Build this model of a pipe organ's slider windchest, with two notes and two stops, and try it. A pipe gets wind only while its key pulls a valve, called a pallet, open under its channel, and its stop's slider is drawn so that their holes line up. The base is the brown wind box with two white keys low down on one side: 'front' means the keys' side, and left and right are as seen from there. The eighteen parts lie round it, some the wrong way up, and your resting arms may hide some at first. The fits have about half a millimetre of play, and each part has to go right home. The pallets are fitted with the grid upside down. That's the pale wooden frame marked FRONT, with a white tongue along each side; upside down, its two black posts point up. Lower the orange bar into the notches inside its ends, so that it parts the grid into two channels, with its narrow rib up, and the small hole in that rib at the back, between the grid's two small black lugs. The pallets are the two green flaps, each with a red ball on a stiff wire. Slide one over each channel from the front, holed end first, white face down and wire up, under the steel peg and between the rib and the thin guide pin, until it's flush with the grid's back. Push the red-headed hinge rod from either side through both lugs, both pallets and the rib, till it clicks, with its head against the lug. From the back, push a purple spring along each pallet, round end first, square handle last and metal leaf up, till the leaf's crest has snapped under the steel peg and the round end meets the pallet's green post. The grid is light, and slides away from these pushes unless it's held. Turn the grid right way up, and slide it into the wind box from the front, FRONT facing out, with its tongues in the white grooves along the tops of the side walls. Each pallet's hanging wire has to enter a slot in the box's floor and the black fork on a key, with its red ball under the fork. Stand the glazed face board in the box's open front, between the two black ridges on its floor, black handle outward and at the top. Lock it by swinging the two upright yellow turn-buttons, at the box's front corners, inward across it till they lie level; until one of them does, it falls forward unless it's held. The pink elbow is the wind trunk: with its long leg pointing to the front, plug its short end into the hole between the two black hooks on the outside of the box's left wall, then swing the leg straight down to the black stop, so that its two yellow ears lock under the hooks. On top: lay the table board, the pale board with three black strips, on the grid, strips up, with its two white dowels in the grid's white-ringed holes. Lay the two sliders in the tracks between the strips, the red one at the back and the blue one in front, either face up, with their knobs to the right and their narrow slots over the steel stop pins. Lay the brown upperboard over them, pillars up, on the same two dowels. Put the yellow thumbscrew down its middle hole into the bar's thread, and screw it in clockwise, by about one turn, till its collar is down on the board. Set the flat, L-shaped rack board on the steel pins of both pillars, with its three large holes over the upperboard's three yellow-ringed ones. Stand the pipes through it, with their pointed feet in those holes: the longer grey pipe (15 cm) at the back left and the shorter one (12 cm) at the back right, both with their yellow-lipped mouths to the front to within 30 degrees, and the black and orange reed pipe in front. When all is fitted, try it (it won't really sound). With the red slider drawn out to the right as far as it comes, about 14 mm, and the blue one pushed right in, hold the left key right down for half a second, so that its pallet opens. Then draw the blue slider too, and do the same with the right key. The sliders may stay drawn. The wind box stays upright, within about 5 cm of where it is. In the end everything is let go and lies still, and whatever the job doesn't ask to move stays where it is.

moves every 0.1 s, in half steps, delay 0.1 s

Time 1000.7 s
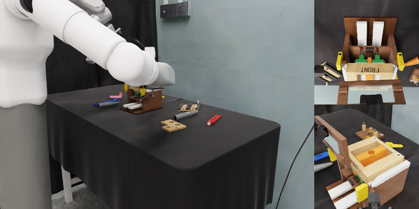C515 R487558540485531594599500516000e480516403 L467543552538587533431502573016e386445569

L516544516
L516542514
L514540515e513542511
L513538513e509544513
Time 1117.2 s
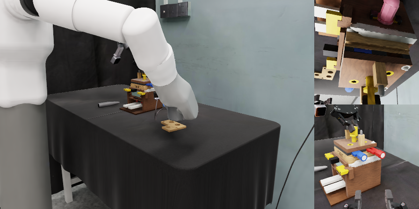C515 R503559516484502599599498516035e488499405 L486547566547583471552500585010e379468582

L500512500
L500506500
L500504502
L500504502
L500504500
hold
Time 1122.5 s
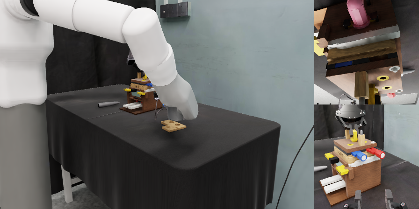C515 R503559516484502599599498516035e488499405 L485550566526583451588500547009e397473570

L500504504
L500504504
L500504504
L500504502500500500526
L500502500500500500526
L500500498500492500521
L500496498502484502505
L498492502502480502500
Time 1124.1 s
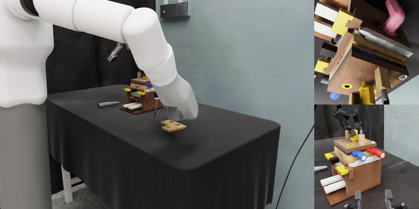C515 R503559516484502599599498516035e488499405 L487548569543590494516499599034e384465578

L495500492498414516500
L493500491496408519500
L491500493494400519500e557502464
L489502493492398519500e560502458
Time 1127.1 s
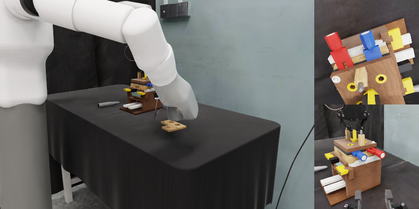C515 R503559516484502599599498516035e488499405 L484551568497600507405500468010e408469556

L500502502500558500491
L500502502500558500491
L500502502500558500491
L500502502500558500491
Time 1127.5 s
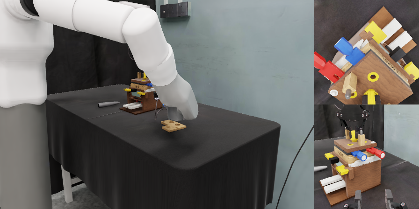C515 R503559516484502599599498516035e488499405 L484551568500600508400499506009e407467558

L502502502500558500491
L500502502500556500491
L500502502500556498491e496486502
L500502502500556498491e496488500
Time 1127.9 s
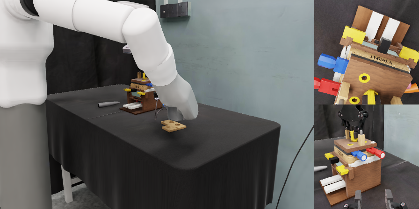C515 R503559516484502599599498516035e488499405 L485551568504600506415500552009e406466559

L500500502500558500491
L502502502500558500491
L502502502500556500491
L500502502500556500491
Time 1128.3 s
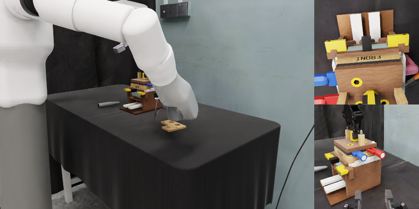C515 R503559516484502599599498516035e488499405 L485552568506600504445500584009e405465560

L500502502500556500491
L502500502500530500491e495520511
Le497514508
hold
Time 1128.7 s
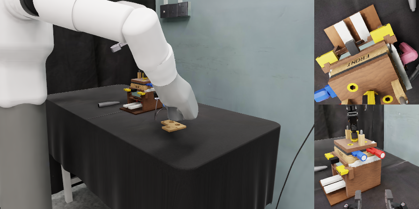C515 R503559516484502599599498516035e488499405 L485552568506600503468499595010e405467561

hold
hold
L500502502500500500525
L498502500500500500525
L498496502503500494520
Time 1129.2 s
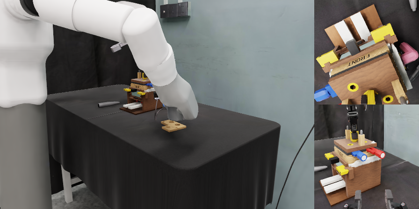C515 R503559516484502599599498516035e488499405 L485552568506600503468500595021e404467561

L500488502505500489506
L500490504505500487500
L500498504505500485500
L496500500501500492466
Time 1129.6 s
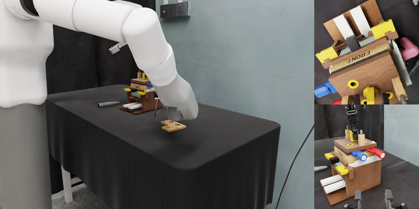C515 R503559516484502599599498516035e488499405 L486551568516599506467500594034e401465565

L496498500500500500466
L500498502500500500478
L500498502502500500491
L500498500500500500492
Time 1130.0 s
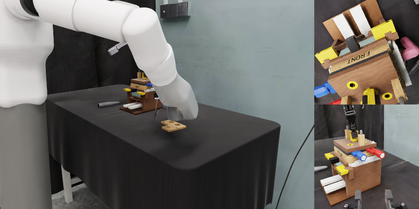C515 R503559516484502599599498516035e488499405 L485551568516598506467500594009e399464567

L500498502500500500492
hold
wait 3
L500502500500524500491
L500504502500550500491
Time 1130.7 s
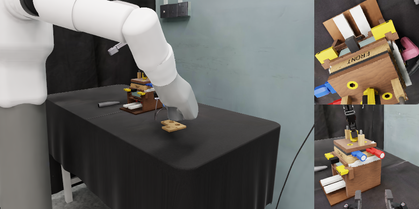C515 R503559516484502599599498516035e488499405 L485551568517598505475499597010e399465567

L498504500498556500491
L498504500498556500491
L500502500498562500491e510468483
L498502500500568502491e517454474
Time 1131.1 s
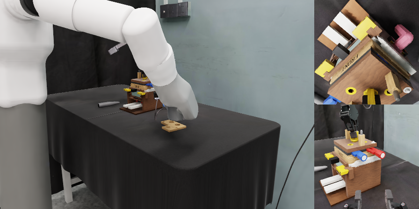C515 R503559516484502599599498516035e488499405 L486551568518598499506500600010e398467568

L496502502502576502491e519462472
L494502503504578502491e518480476
L494502503504572502491
L496502504502560502491
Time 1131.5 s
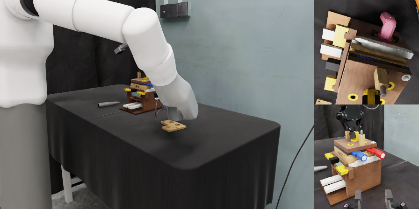C515 R503559516484502599599498516035e488499405 L485551567515598489558500581009e401462564

L498502504502556502491
L498502504502556502491e512528495
L498502504502556500491e512534495
L500504504498556500491
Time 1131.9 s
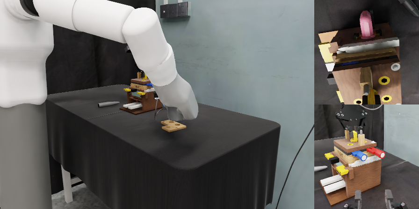C515 R503559516484502599599498516035e488499405 L485552567509599486584500554010e404464561

L500502504500556500491
L502502504502556500491
L502502504502530500491
L502502504502506500491
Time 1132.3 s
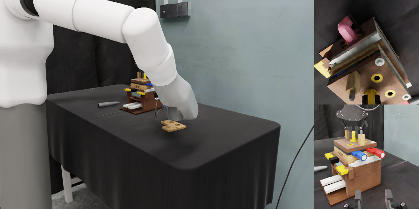C515 R503559516484502599599498516035e488499405 L485552567502598483599500516010e407469558

L500500504
L500500504
L500500504
L500502504
L500500504
hold
L500502502500500500525
L500502500500500500525
L498500496500492500521
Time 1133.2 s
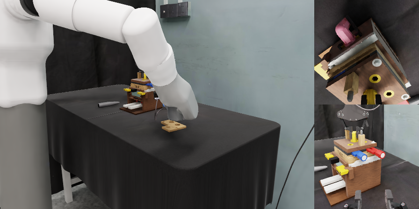C515 R503559516484502599599498516035e488499405 L485552567503599484599499516028e407469558

L495498494498484502506
L496494496498482502500
L497496494498480500500
L499492492498464500500
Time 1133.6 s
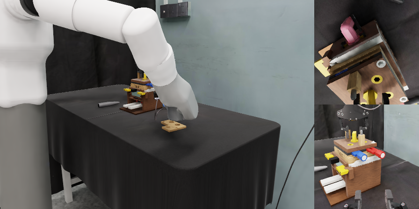C515 R503559516484502599599498516035e488499405 L485551567505599484596499530034e405467560

L499486494498450500500
L499486494496436498500
L497488494496426498500
L495492492496422500500
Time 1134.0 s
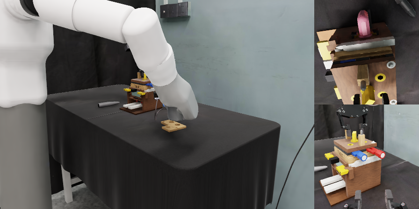C515 R503559516484502599599498516035e488499405 L486549568514598488571499571034e401464564

L497496490496422498500
L497500488496422498500
L497502488496422498500
L501502488496422496500
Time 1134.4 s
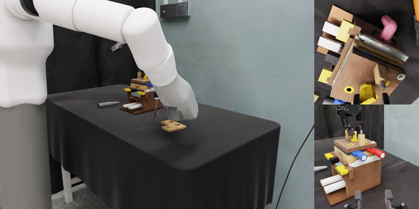C515 R503559516484502599599498516035e488499405 L486548569519598497527498596034e397465569

L497502490496412498500
L489502493496398502500
L481504494496382504500e510464483
L470504499497366508500e516462478
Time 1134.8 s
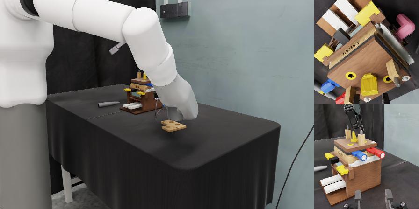C515 R503559516484502599599498516035e488499405 L490547568526596502490501599034e396467570

L458506502497356512500e523468471
L448510499496354517500e531480467
L445512494494360517500e536490462
L463512488495384513500e540500458
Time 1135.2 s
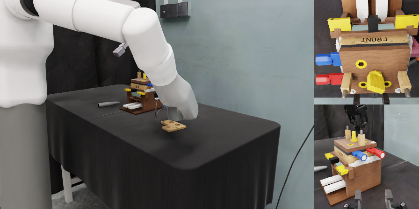C515 R503559516484502599599498516035e488499405 L486548570515597519417502556034e400464566

L489512489500410504500
L501514492502434500500
L501518490500446500500
L503514494500462500500
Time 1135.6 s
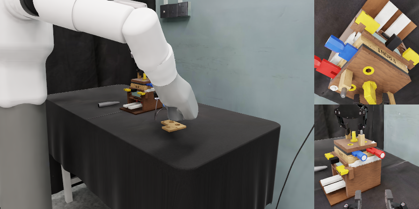C515 R503559516484502599599498516035e488499405 L484549570500597525400500503034e406466559

L505512491498476498500
L503510494498480498500e514498480
L501508494500482500500e514496478
L504500500504490500466
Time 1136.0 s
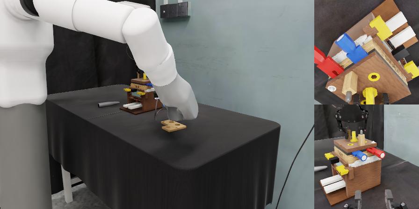C515 R503559516484502599599498516035e488499405 L484551569497597523401500488034e408467556

L504502496500498500466
L502504496498500500478
L501504494500500500492
L501504494500500500492
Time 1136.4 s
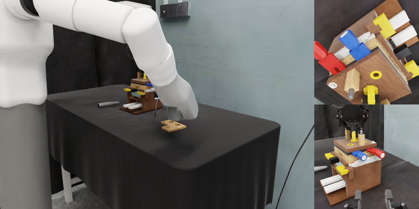C515 R503559516484502599599498516035e488499405 L484551569496597524401500485009e409467555

L501504494500502500492
L502502496
L502502496
L502502496
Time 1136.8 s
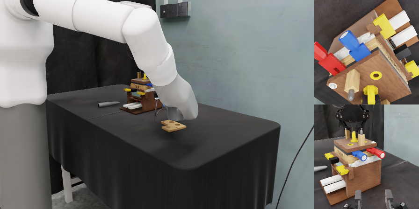C515 R503559516484502599599498516035e488499405 L484551569496597525401500485009e409467555

L502502496
L502502496
L502502496
L502502496
L502502496
L502502498500522500492
L502502502500544500492
L502502500500552500492
L502502500500552500492
L502502500500550498492
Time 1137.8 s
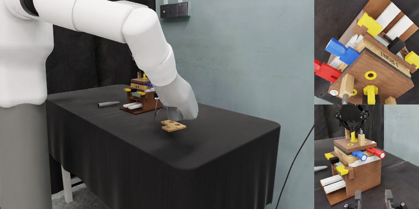C515 R503559516484502599599498516035e488499405 L485551569504597525402499521009e406464559

L502502500498550498492
L502502500498550500492
L502502500500550500492
L502502500500540498492
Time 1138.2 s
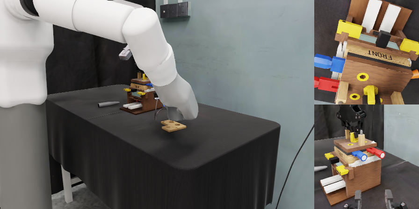C515 R503559516484502599599498516035e488499405 L485551569512597522414499552009e402461562

L500502500500526498492
L500502500500522500492
L502502500500524500492
L500502500500524500492
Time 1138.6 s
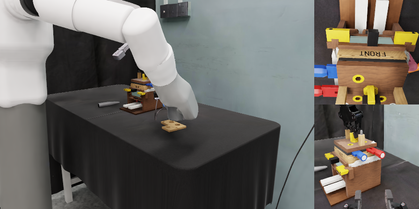C515 R503559516484502599599498516035e488499405 L486551569517597519428499569009e400460564

L500504500498522500491
L500504500498522500492
L500504500500522500492e489510513
L500500500500500500492
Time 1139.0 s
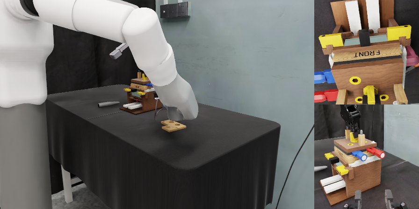C515 R503559516484502599599498516035e488499405 L486551569520597515443499582009e399460566

L500500500500500500492
L500500500502506500492
hold
hold
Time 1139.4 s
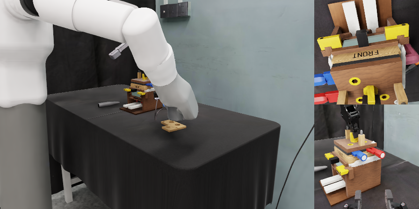C515 R503559516484502599599498516035e488499405 L486551569520597515443499582009e398460566

hold
hold
L500500502500510500491
L502502502500520500491
L502502502500522500491
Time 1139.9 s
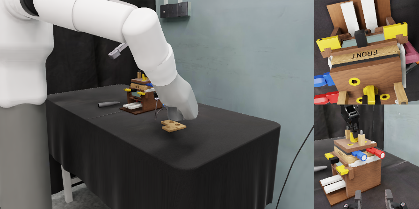C515 R503559516484502599599498516035e488499405 L486551569521597514449499586009e398460567

L500500500500500500492
L500500500500500500492
L500500500502506500492
hold
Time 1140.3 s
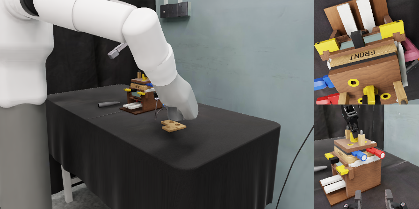C515 R503559516484502599599498516035e488499405 L486551568521597513452499588009e398460567

hold
hold
hold
R500504496497496492529 L500500500500500500514
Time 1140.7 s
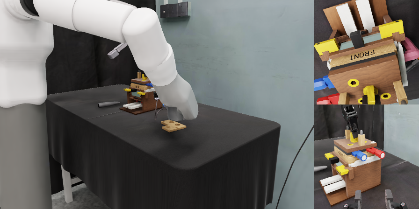C515 R503559516484502599599498516035e488499406 L486551568521597513453498588009e398460567

R501506492495490486529 L500500500500500500512
R507508485491482475519 L500500500500500500510
R506512479486474465500
R508510477481468456500
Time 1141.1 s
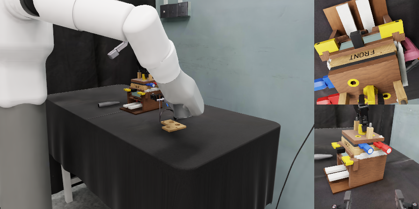C515 R503561513472513595594483530064e489496406 L486551568521597513453498588020e398460567

R508510477479466450500
R510508477479464448500e506472499 L498482498
R511508475479464450500e504474500 L494466497
R514502476481464450500 L491438495498498500500e481478510
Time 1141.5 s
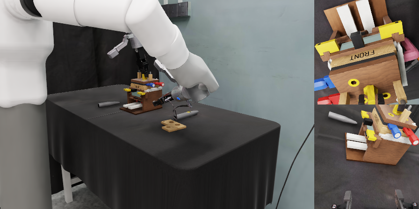C515 R502565508458537583575462555064e490491407 L485550568521597513453498588020e397459567

R510504477481464448500 L487424493496496500500e475472511
R508504477481464450500 L484432498478476500500
R505502475481464452500 L477446508466460501500
R505502473479462450500 L475470529462450502500
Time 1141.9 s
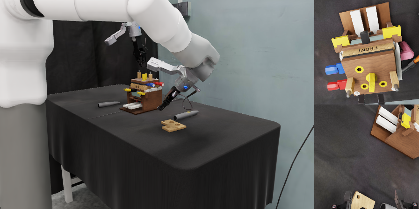C515 R504567502458565563540451577064e491484407 L481537566518598504443507582020e393455570

R503502474479462450500 L475488531460448502500
R504500476481462450500 L469504535458448504500
R503502474479462450500 L469510535456448505500
R503502474479462450500 L468512538456448505500
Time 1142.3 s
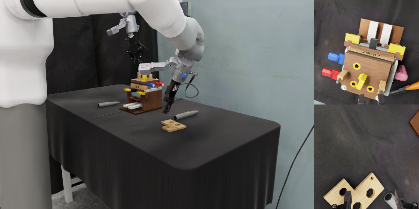C515 R506570495475589538494460591064e491478406 L475535572519596478415527545020e385458576

R502504476479462452500e497490494 L467512536458448504500e459518528
R500508476479462452500e500496498 L467512536458446504500e456516527
R498512480481464454500 L466512540458448506500
R499518486482468462500 L466510538456448505500
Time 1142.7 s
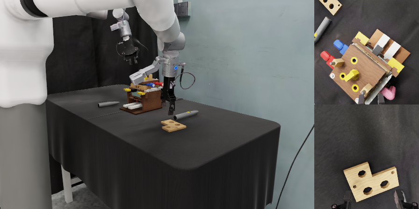C515 R508571490499598521462480590064e490476406 L470537577527588460405532507020e377462581

R499524492485474467500 L467510534458448504500
R500524498490482477500 L467508532458448504500
R496526498493488489500 L469506529456450505500
R498516498495494494500 L467504530456450505500
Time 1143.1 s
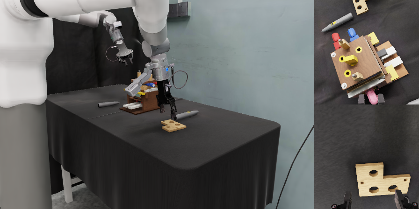C515 R509576488517598513445499583064e491475409 L463538584544572446412521457020e364469586

R498506498 L467502528458448504500
L470502525464456504500
L472500521468464503500
L480500516476474500500
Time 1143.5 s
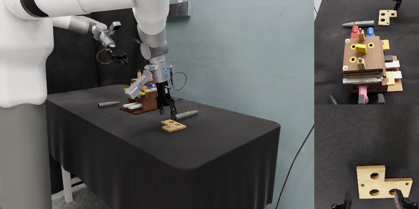C515 R508576488518598513444500583064e492476410 L458538589559560445429505430020e353473588

L483500514484482500500
L493500507492490501500
hold
hold
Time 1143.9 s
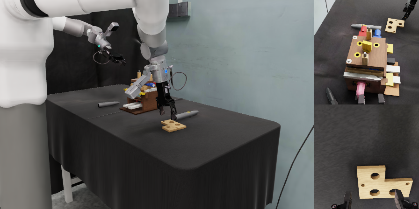C515 R508577488518598512444500583064e492476410 L455539591564555447437498422020e348474588

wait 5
R502516502
R506530503
R506540503
R506536503
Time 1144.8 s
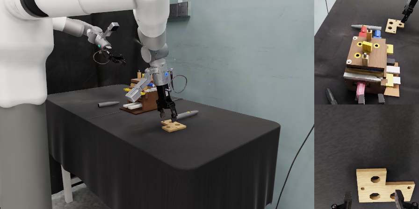C515 R509580489518598512444500583064e492477412 L455538591564555447438498422020e348475588

R504530502
R504524502
R502520502
R502518502
